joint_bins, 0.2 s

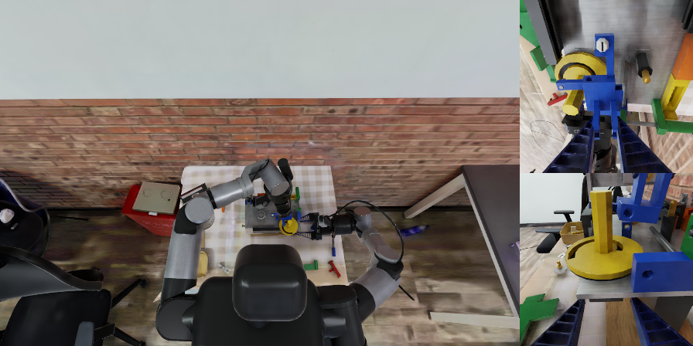R joints -39 -56 59 -52 -161 81 143, 333 -169 131, -1 98 -18, 100 1 -1, 51. L joints -105 22 -77 -63 112 74 -64, 372 -129 244, -13 -25 -96, 99 0 -13, 24. Camera 25 -4 1296, 45 0 -89, -1 -100 0

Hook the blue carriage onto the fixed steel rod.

128 128 128 128 128 128 128 126 130 127 127 127 127 126 128 30
